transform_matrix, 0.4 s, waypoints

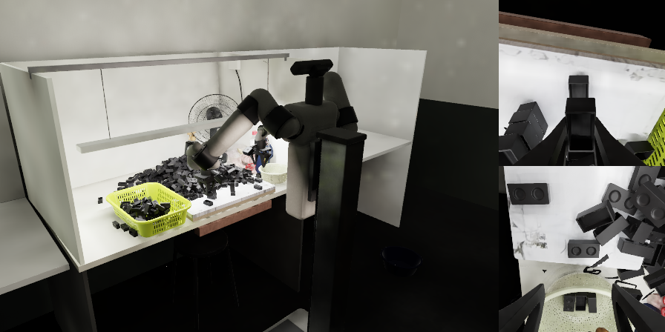R 510 -219 101, 2 1 -100, 99 12 2, 57. L 454 142 64, 1 0 -100, -17 99 0, 21. Camera -848 990 753, 72 -60 -34, -64 -77 0
right matrix: -0.120 0.993 0.018 0.510 0.993 0.120 0.006 -0.219 0.004 0.018 -1.000 0.101; gripper: 0.057
left matrix: -0.985 -0.170 0.008 0.454 -0.170 0.985 0.003 0.142 -0.008 0.001 -1.000 0.064; gripper: 0.021

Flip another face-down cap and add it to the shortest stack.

right matrix: -0.115 0.993 0.018 0.517 0.992 0.115 -0.057 -0.223 -0.058 0.011 -0.998 0.081; gripper: 0.059
left matrix: -0.985 -0.173 0.004 0.455 -0.173 0.985 -0.001 0.142 -0.003 -0.002 -1.000 0.055; gripper: 0.015
